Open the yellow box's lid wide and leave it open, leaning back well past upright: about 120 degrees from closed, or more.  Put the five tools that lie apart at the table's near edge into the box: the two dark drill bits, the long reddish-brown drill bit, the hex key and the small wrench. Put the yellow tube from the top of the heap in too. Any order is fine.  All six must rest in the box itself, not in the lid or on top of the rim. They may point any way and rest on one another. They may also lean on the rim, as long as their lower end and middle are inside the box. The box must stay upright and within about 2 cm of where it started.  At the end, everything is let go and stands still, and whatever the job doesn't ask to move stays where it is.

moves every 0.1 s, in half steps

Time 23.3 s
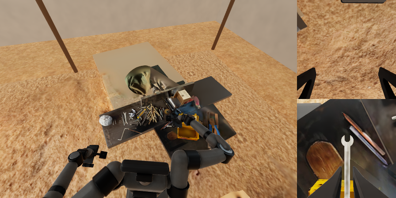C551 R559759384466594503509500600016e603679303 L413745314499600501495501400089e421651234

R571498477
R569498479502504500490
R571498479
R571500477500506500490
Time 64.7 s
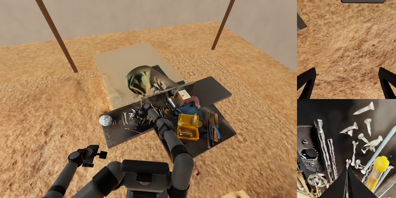C551 R492777416505599510412499547002e533692340 L413745314499600501495501400089e421651234

R498498496
R500490498
R502476498
R504464502
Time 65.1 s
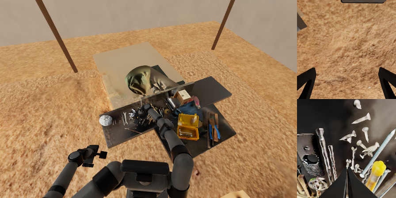C551 R491777414503600509412498547002e534692340 L413745314499600501495501400089e421651234

R506472506
R511484509
R510496503
R506496502
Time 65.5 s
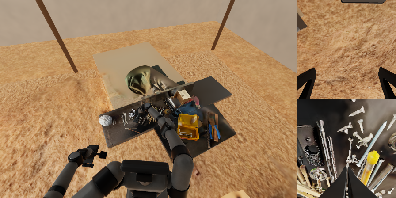C551 R491772415503599510412498547002e535690340 L413745314499600501495501400089e421651234

R506496502
R506496502
R506498502
R504498502
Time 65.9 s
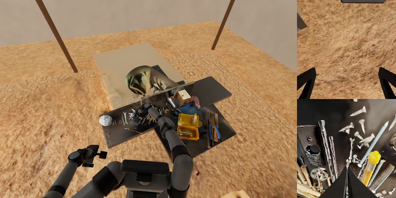C551 R491773415503599510412499547002e536690340 L413745314499600501495501400089e421651234

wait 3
R497500486
R492500472
R490498465
R492494466
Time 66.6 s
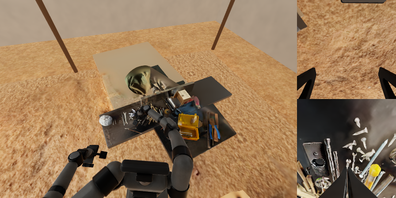C551 R489773409504600509412499547002e542691340 L413745314499600501495501400089e421651234

R494498464
R494500468
R496498476
R499502482
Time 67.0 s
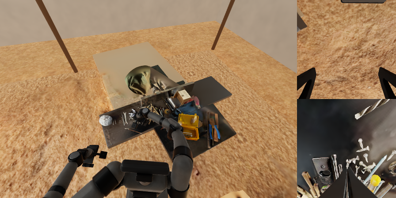C551 R487773403504599509412499547002e547691339 L413745314499600501495501400089e421651234

R497506484
R497508486
R495508490
R495506492
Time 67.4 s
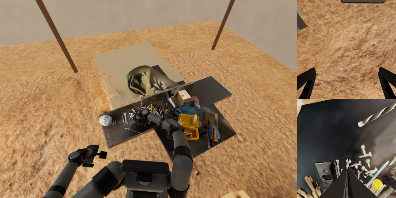C551 R487774401505599510412499548002e548691339 L413745314499600501495501400089e421651234

R496506496
R496508498
R496512500
R498512498
